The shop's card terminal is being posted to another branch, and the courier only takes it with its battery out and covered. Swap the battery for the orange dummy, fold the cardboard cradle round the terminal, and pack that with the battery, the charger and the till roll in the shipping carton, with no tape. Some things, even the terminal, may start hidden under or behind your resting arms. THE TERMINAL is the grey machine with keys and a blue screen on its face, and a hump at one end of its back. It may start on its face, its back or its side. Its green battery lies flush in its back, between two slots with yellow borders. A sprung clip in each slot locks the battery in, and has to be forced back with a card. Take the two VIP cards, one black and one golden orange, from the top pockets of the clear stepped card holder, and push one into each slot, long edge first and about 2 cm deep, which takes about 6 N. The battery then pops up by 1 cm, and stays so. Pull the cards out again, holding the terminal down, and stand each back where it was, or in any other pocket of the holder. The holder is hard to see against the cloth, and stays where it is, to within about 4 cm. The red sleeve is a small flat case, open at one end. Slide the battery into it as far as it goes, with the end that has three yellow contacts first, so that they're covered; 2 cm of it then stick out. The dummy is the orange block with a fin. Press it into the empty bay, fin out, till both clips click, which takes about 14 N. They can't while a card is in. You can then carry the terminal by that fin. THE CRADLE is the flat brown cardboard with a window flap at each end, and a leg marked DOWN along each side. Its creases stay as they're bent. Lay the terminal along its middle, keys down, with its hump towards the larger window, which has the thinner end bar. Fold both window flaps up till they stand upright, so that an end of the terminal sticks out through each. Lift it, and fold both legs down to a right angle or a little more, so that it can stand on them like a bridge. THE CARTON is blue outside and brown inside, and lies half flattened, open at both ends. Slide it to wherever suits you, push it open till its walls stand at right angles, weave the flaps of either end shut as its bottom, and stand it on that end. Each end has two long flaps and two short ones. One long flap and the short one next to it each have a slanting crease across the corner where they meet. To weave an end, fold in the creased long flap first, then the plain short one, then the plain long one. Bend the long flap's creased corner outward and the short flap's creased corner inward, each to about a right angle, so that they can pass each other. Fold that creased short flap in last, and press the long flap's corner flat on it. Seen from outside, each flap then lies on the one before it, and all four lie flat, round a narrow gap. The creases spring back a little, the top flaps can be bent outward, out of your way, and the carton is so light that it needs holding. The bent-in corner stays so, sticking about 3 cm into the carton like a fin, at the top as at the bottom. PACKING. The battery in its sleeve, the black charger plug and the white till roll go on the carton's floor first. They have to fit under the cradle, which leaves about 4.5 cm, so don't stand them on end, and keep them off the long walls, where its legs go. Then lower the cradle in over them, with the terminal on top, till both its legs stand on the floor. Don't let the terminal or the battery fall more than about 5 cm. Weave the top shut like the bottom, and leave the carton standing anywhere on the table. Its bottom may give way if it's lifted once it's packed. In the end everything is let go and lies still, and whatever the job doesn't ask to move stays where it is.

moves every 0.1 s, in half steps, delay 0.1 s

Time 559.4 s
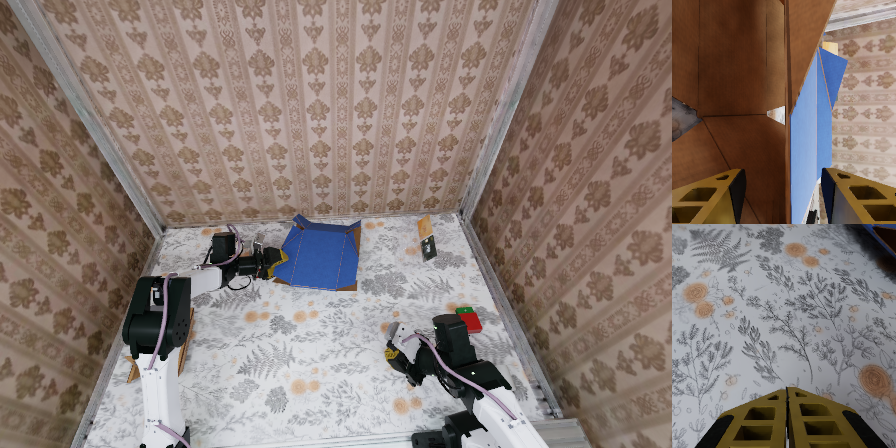C547 R528694321431562538548500588000 L459698392590530531533406496034

L499498502498500499477
hold
hold
hold
hold
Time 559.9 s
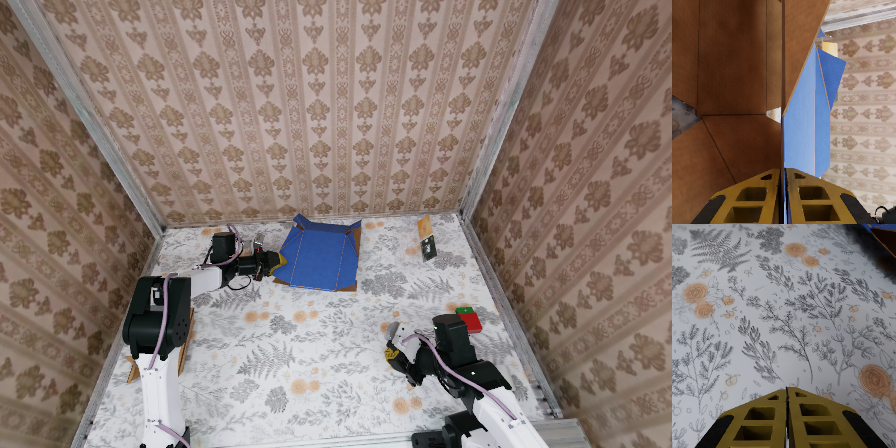C547 R528694321431562538548500588000 L459698392590530531533406496003

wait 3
L498488489
L497478478
L496478458500504500498
L493480436
L491480412500508500498
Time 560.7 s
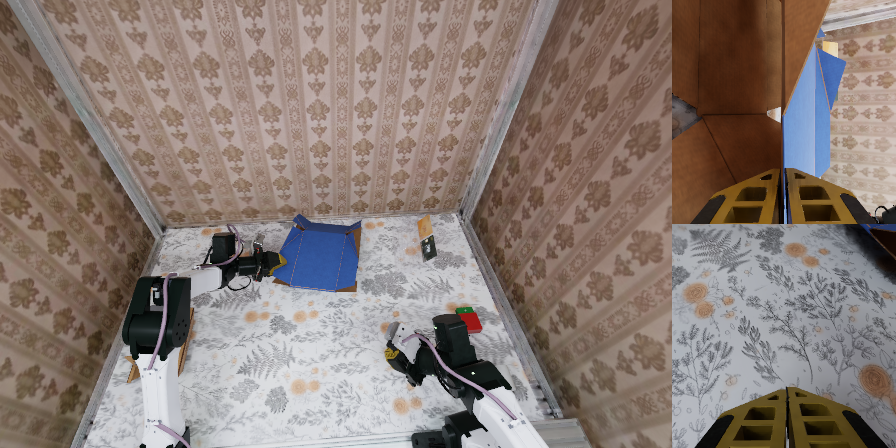C547 R528694321431562538548500588000 L459698391590531531533406497003

L491480401501510498498
L489480399501512498498
L493480395503512497498
L491480395503512497498
L489480394502512494498
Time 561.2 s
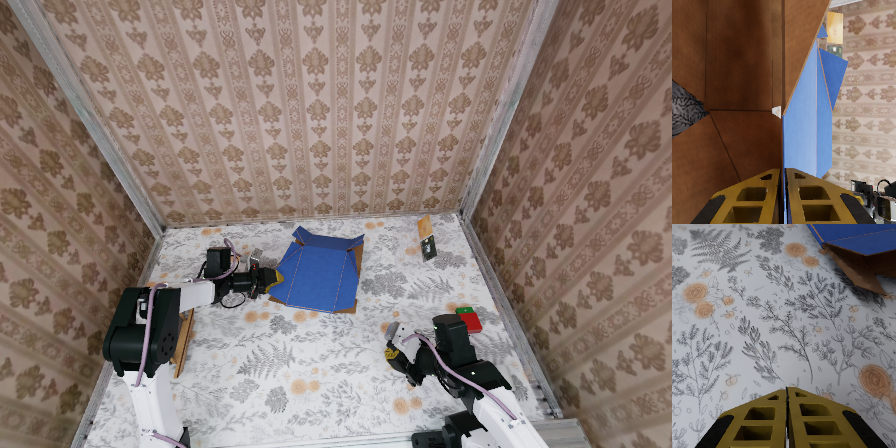C547 R528694321431562538548500588000 L458698375591533527535406497003

L488480396504514495498
L486480395504514495498
L487480393504514495498
L490482390502514494498
L490482390502514494498
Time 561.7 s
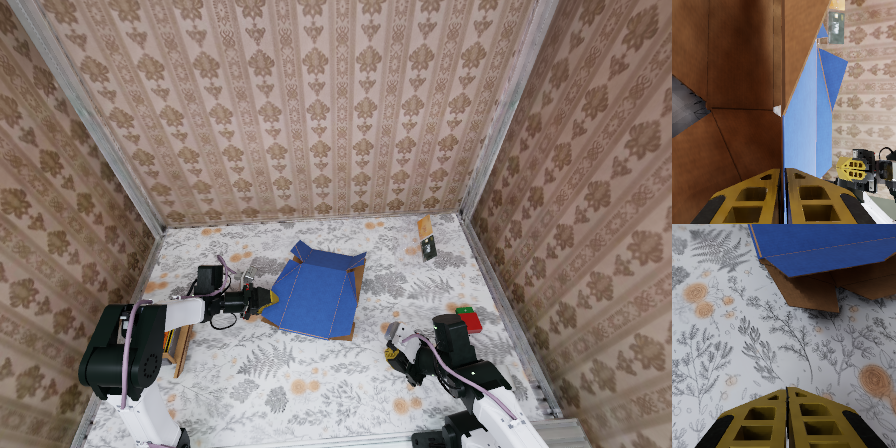C547 R528694321431562538548500588000 L456698360592533522535406496003

L491484388502514494498
L491486388503514492498
L492486387501514492498
L492488387501514492498
L492488387501514492498
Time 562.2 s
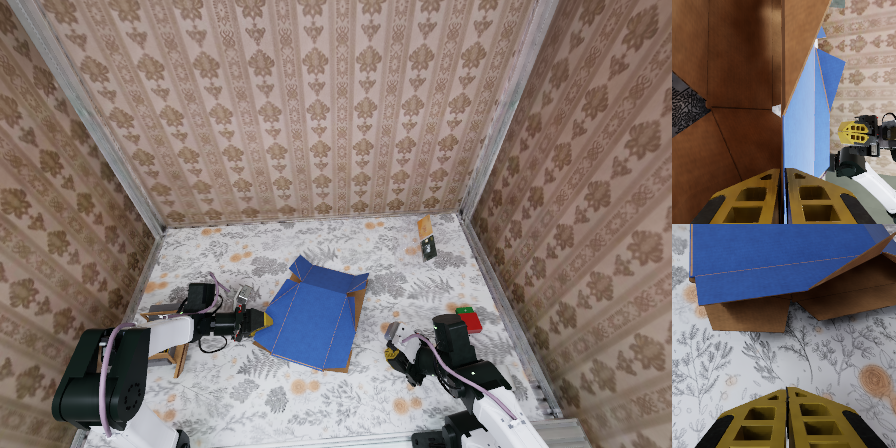C547 R528694321431562538548500588000 L454698341592534517536407492003

L492488385499512491498
L494488385499512491498
L496488409497510490498
L497490418497510490498
L498492423497508490498
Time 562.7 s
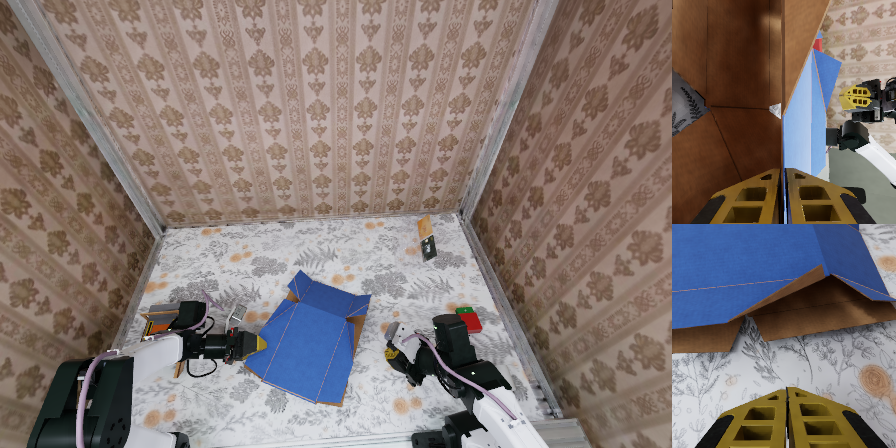C547 R528694321431562538548500588000 L453697327593535513536407489003

L497492418495508490498
L500490430495506490498
L501490439495506490498
L502492441495504490498
L501492443495504490498
